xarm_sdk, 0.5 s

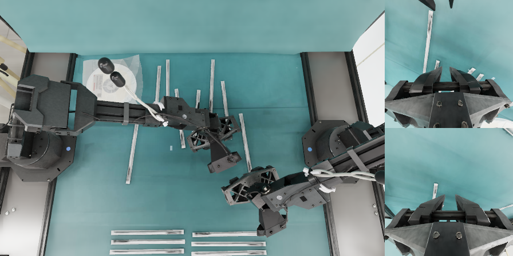R -92 -158 57, 26 13 -96, -41 91 1, 26. L 34 -97 49, 0 -28 -96, -37 89 -26, 20. Camera -156 -16 796, 29 1 -96, 1 -100 -1
right.set_servo_cartesian([-91.6, -157.8, 57.2, 179.3, 16.7, -155.9])
right.set_gripper_position(360)
left.set_servo_cartesian([33.6, -97.4, 49.2, -164.6, -6.0, -158.9])
left.set_gripper_position(272)

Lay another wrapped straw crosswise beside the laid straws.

right.set_servo_cartesian([-58.7, -184.1, 46.7, 180.0, 17.6, -166.3])
right.set_gripper_position(368)
left.set_servo_cartesian([75.7, -148.0, 49.0, -161.8, -6.2, -167.8])
left.set_gripper_position(290)
